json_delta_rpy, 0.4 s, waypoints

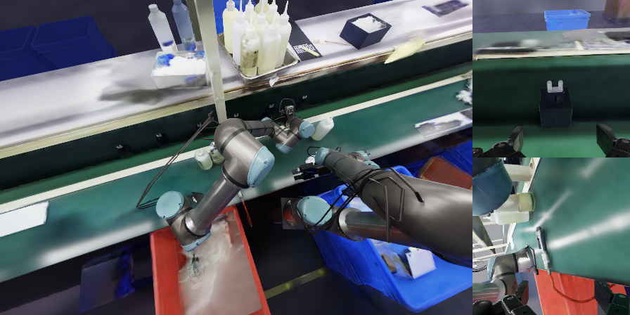R 180 -274 105, -18 90 -39, -9 -41 -91, 80. L 596 -221 84, 77 28 -58, 34 -94 -1, 87. Camera -67 4 873, 41 4 -91, 4 -100 -2

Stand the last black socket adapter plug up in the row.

{"right": {"rotation": {"roll": 0.1, "pitch": 0.0, "yaw": 0.0}, "grip": 0.92}, "left": {"position": {"x": -0.2, "y": 0.1, "z": 2.1}, "rotation": {"roll": -0.1, "pitch": -0.2, "yaw": 0.0}}}
